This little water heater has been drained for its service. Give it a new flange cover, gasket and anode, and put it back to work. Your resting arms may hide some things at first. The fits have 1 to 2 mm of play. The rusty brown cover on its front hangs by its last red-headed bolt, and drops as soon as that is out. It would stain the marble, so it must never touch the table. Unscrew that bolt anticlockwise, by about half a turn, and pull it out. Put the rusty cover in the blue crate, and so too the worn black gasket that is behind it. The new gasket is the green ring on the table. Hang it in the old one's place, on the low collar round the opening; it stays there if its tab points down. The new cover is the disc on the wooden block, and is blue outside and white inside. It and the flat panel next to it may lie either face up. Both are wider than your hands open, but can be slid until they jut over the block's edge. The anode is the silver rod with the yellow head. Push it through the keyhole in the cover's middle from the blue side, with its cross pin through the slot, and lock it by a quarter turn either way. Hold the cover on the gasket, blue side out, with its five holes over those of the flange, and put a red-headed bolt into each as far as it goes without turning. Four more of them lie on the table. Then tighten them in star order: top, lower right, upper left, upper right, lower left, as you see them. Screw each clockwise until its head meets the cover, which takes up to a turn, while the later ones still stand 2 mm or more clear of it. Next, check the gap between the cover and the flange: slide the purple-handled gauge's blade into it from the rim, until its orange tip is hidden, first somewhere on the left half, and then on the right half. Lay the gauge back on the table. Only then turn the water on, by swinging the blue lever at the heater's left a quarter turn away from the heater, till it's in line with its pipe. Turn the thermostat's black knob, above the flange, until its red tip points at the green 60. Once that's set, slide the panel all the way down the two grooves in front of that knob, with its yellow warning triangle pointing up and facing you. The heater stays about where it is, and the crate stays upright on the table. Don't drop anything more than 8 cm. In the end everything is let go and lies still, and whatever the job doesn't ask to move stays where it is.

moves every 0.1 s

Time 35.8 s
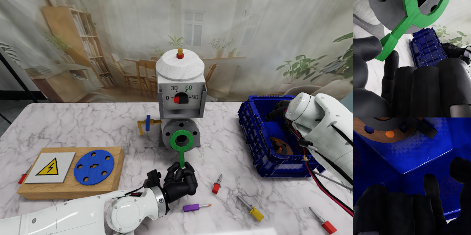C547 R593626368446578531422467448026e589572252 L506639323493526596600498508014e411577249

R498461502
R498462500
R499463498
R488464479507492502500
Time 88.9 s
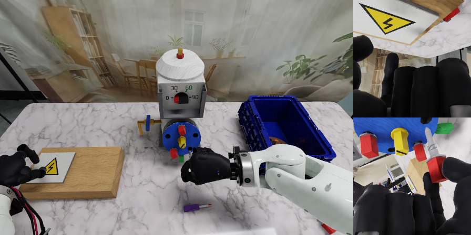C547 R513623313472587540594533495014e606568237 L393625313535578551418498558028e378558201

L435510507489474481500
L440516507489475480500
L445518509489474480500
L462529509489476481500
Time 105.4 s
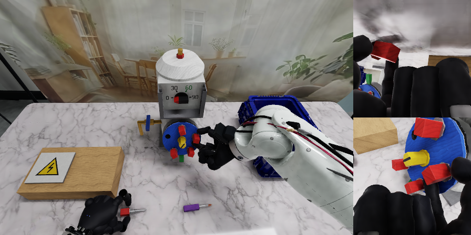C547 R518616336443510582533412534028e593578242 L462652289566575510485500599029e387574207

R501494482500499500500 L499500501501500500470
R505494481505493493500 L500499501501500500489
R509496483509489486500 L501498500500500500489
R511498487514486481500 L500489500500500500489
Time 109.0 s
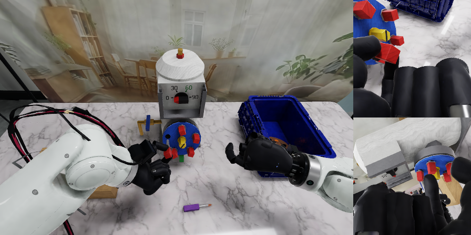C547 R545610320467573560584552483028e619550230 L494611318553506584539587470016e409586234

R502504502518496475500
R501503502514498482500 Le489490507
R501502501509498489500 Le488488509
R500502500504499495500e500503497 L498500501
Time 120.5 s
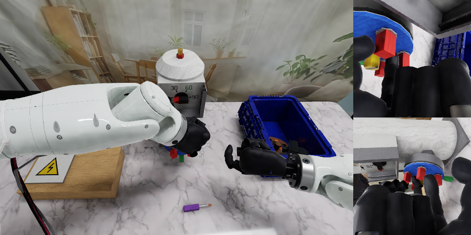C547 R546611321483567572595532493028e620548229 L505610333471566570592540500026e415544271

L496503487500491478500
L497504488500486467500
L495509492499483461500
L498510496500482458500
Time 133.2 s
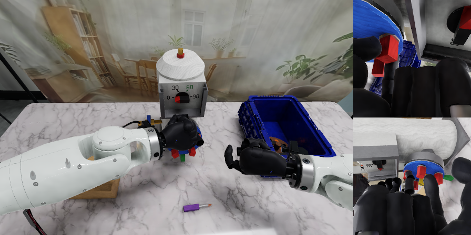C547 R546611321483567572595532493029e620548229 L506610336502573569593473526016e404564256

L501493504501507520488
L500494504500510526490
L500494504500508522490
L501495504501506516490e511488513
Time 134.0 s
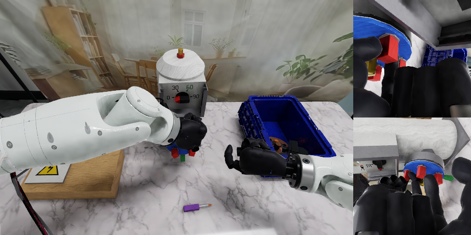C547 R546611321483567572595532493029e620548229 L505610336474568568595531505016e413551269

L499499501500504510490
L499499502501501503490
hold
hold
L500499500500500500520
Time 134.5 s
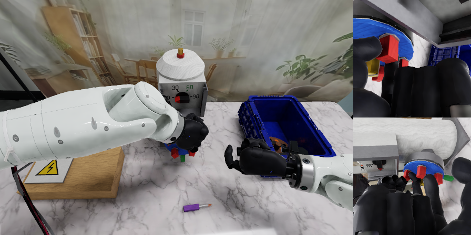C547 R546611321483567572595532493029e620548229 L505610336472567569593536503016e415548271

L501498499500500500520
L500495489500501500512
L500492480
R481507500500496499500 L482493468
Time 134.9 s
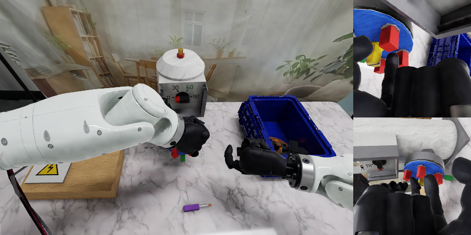C547 R545612321482567572595531494029e619549230 L504608330472567569593536502029e411548268

R462513499500492497500 L466494458500499500500
R445520496498493497500 L444503470499498501500
R439524495497497498500 L434510483499498501500e451486464
R441527500497500500500 L430513492
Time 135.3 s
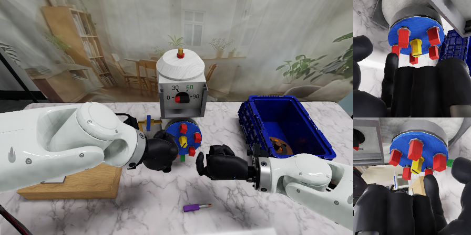C547 R526619320480569569596528500029e613556237 L485609320471567568593537504029e395546258

R448528506498503500500 L437510491
R476520511499504499500 L458506492500501500500
R498509510 L477502494501501499500
R507504508 L492499497
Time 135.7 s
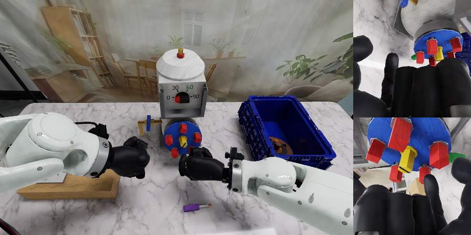C547 R514627323482571569596528496029e605563244 L468611317472567569593536504029e384542246

R502499504 L497500499
R500498501
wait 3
R500501506500500498500
R500503511500500497500
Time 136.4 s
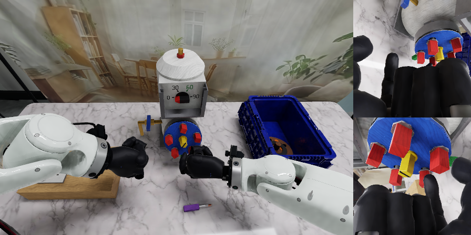C547 R514627325483571569596526496029e605563244 L467611317472566569593536504029e384542245

R499504510
R500505507
R500503504500499499487
R501501501500500499487
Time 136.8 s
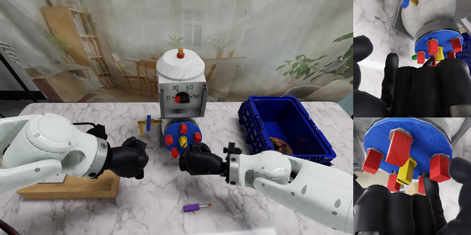C547 R514628328484571569597525496022e603564246 L467611317472566569593536504029e384542245

R501502500500500500477
R501504499499500501483
R501506499498503507488
R501508499498506513488
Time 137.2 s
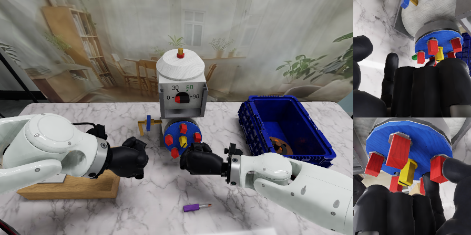C547 R514628328480570569594533494015e602566245 L467611317472566569593536504029e384542245

R500508498498510521488
R500508499497512528490
R500505499498509524490
R500502499499507517490
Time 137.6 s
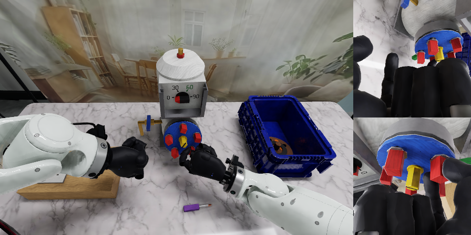C547 R513628328466562571575563481015e598574241 L467611317472566569593536504029e384542245

R500500498499503507519
R499498497500499500519
R499493494501496494511
R499490491502495490500
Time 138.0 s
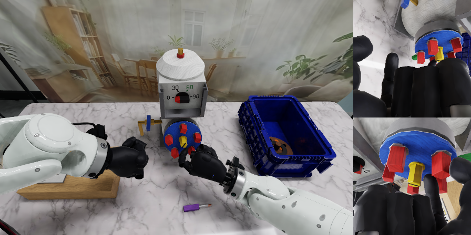C547 R513626326467562571577561483026e599573241 L467611317472566569593536504029e384542245

R498488492503491477500
R496490492504486465500
R495488498505483459500
R494493501505483456500
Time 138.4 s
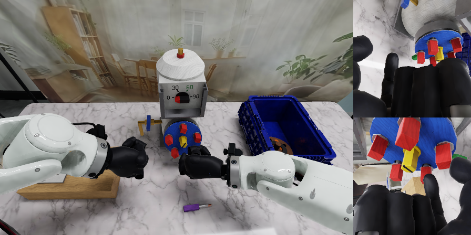C547 R513625324489571569599512503026e605561247 L467611317472566569593536504029e384542245

R495495502505483455500
R495497501504482454500
R498498501503483457500e472481538
R501499501503485460500e466480537
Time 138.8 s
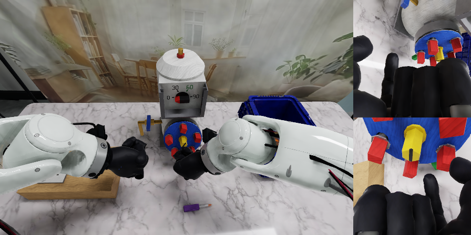C547 R513626324518565574582449525026e597551261 L467611317472566569593536504029e384542245

R505502500502491470500
R508502501501494478500
R508503501500497489500
R501500502
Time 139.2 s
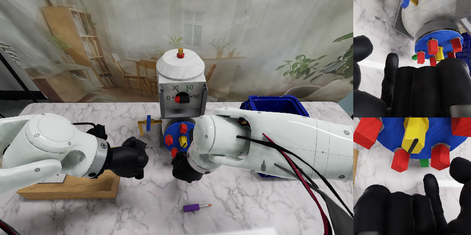C547 R515626324528559576564430531026e589546268 L467611317472566569593536504029e384542245

R502501501
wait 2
R501503507500501502500
R502506513500502505500
R501506511500502503500
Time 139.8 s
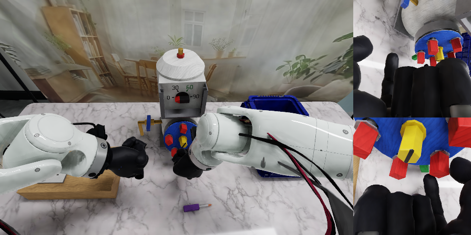C547 R515627327527559576567432530026e589547268 L467611317472566569593536504029e384542245

R500504508
R498502504500500501489
R500501501500500501489
R501501499499501501478
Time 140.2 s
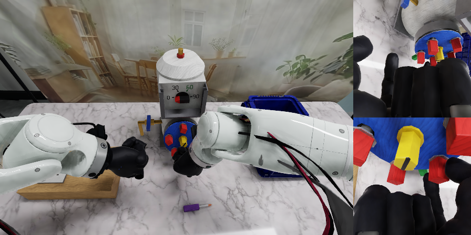C547 R515628328527560576568433529017e589548268 L467611317472566569593536504029e384542245

R502502499499501501482
R503503499499504509488
R505504498498507515488
R506506498497512525489
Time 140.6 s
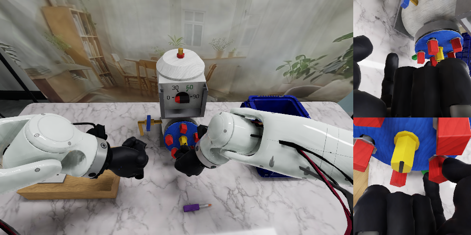C547 R515628328520565573581447525015e594551263 L467611317472566569593536504029e384542245

R507508498497515533490
R506510498497517538490
R505512498496518540490
R504512498496518541490
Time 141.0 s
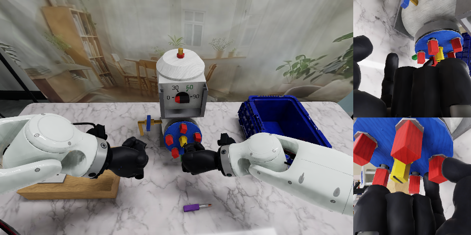C547 R514628328498572569600496508015e602560251 L467611317472566569593536504029e384542245

R502512498496517542490
R501509499496516539490
R500507499496515536490
R500504499498511527490
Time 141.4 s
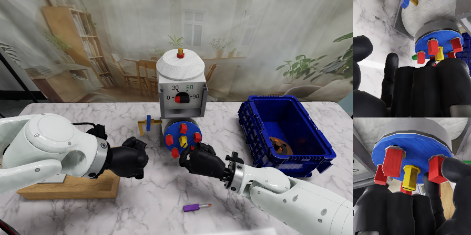C547 R513628329470565569583553485015e599573242 L467611317472566569593536504029e384542245

R500501500499508519490
R500498499499503509519
R500497498501499500519
R499492494502496494512
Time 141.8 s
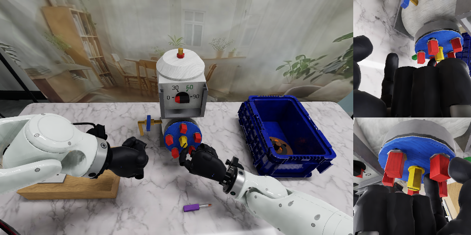C547 R513628328464561571573565481024e596577239 L467611317472566569593536504029e384542245

R498489491502495491500
R497488491503490478500
R496490492504486465500
R496488499506484459500
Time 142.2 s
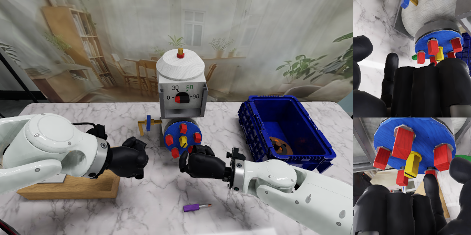C547 R513626325480570569596529497026e604566243 L467611317472566569593536504029e384542245

R493492501505483456500
R495495502505483455500
R495497501505482454500
R497499500504484457500
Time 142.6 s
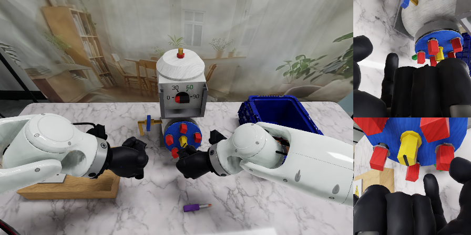C547 R513626325512568572590462521026e600555256 L467611317472566569593536504029e384542245

R500499500503485460500
R505501500502490469500
R507502501501494478500
R507503501500498489500
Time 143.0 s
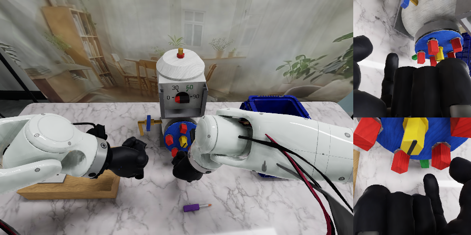C547 R515627324527559576565430531026e589547268 L467611317472566569593536504029e384542245

R502500501
hold
hold
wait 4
R501502506500501502500
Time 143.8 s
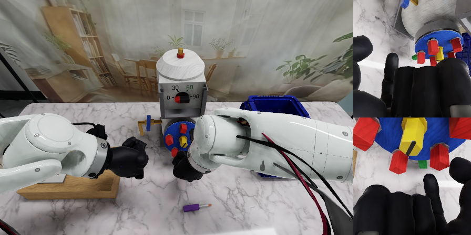C547 R515627325528558576564430530026e589547268 L467611317472566569593536504029e384542245

R501505513500502504500
R501505513
R499503508
R497501503500499500490
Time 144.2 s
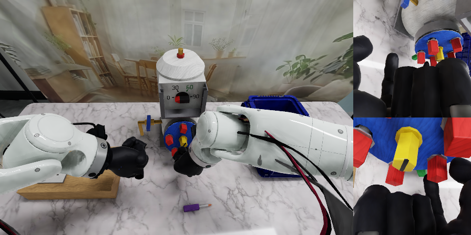C547 R516628329528559576567431529025e588548268 L467611317472566569593536504029e384542245

R498501501500499500490
R499501500500500501478
R501501500499501502482
R502502499499503508489
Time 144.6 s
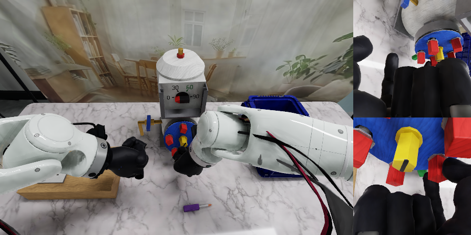C547 R515628329526560575569434529015e589549267 L467611317472566569593536504029e384542245

R503503499499506513489
R504504499498509521489
R505505499497512527490
R504505500498512529490
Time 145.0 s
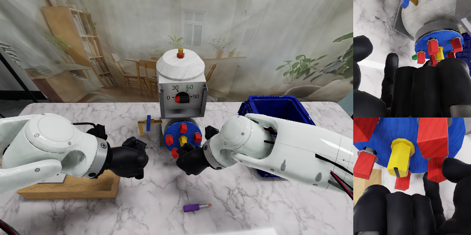C547 R515629329513569571590462520015e597554259 L467611317472566569593536504029e384542245

R503504500498512529490
R502504500498510523490
R502503500499507516490
R502503500499506514490
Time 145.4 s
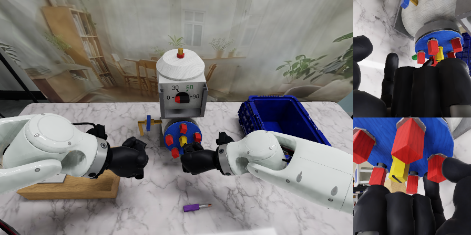C547 R514629329499572569599493509015e602560251 L467611317472566569593536504029e384542245

R502503500498506515490
R502503500498506515490
R502503500499506515490
R501503500499506515490
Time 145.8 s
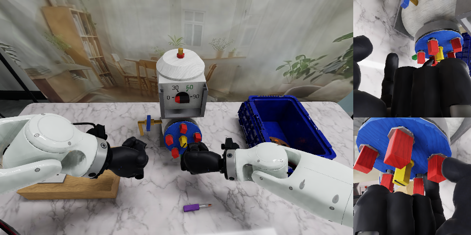C547 R514629329488572568599516501014e602564247 L467611317472566569593536504029e384542245

R500500500500500500490
R500500500500500500490
R500499500500501504490
hold
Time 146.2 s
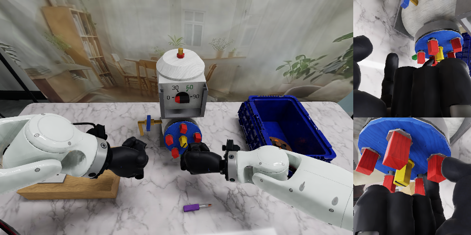C547 R514629329487572568598519500014e602565246 L467611317472566569593536504029e384542245

hold
hold
R500500499500500500523 L510504502500500493500
R500499498500500500523 L520507504501500486500
R502495491500500500513 L532511503502499478500
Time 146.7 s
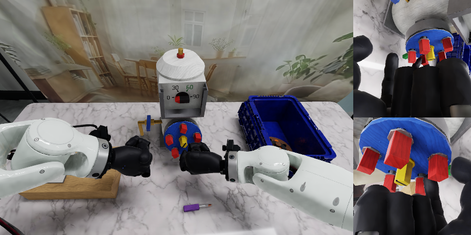C547 R514628328487572569598519500028e603564245 L473612318482568571598521504029e385545246

R504493485 L543511503503500472500
R519486482497501500500 L542512505503500471500
R534480482494501499500 L538512509504500472500
R548477492496501500500 L529510514506500472500
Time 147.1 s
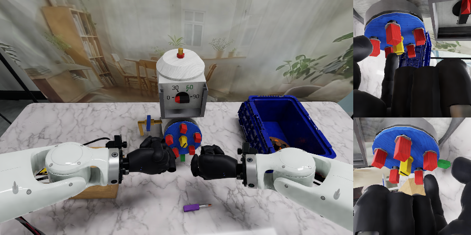C547 R523624322488575565598518497029e610559240 L489614322508565576598483504029e389554247

R552476500 L522508517507501472500
R552477504503500501500 L510506514504501485500
R548476505505500500500 L503504508500500497500
R532483503504500500500 L501497505
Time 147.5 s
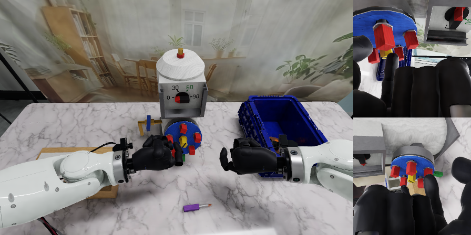C547 R545614322487573567598519498029e618549232 L494615327525556579591459500029e396562249

R517488502504499500500 L501498502
R505495500
R503498501
hold
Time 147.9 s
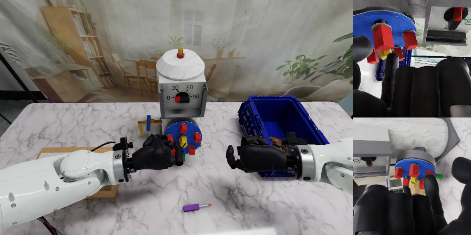C547 R547612322486572568598519500029e619548230 L495615327525556579591459500029e396563249

hold
L502506507500496489500
L504512512501491479500
L502515508500494487500
L500507504499499497500
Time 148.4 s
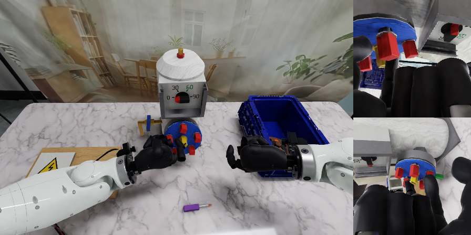C547 R547611322486572568598519500029e619548230 L496617331529550582582443506029e402570249

L498498505500500500487
L500499501500500500487
L500499500500500500478
L500498500501501501484
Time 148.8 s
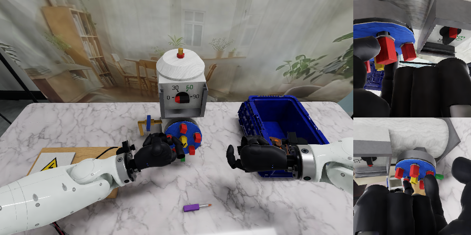C547 R547611322486572568598519500029e619548230 L495617331529550582582443506017e402570249

L500495501501503506487
L500493501501505511487
L501492502501508519487
L501491503501510525490
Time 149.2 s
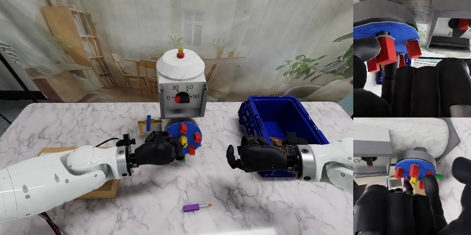C547 R547611322486572569598519500029e619548230 L495617331524557579593464498017e399563253

L501490503500511530490
L502491504500512532490
L503492504501513532490
L503493504501513532490
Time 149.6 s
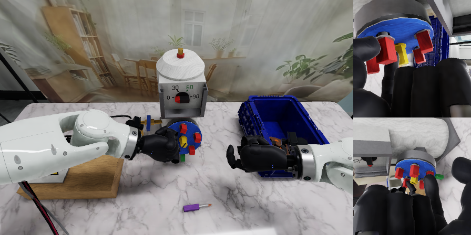C547 R547611322486572569598519500029e619548230 L494617332509566574599505484017e400551260

L503494504500512533490
L503495504500512533490
L502496504500512531490e538475526
L501496503499511529490
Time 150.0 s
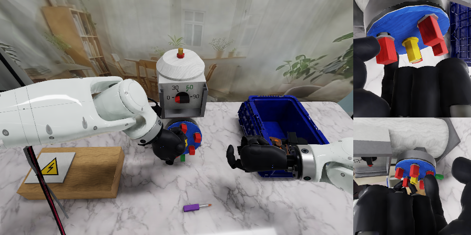C547 R547611322486572569598519500029e619548230 L493617332487568572578553465017e414539272

L500497502499508521490
L499499501499506515490
L499500499500502506516
L498500497500500499516
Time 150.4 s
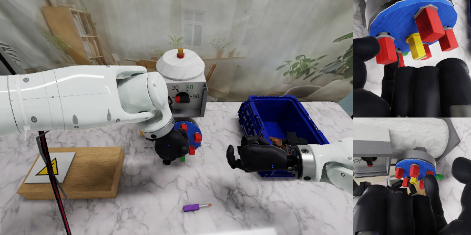C547 R547611322486572569598519500029e619548230 L493616332480566573565564460021e421535275

L497500491499497493512
L496502486499495489500
L496504485500490477500
L496505486500486466500
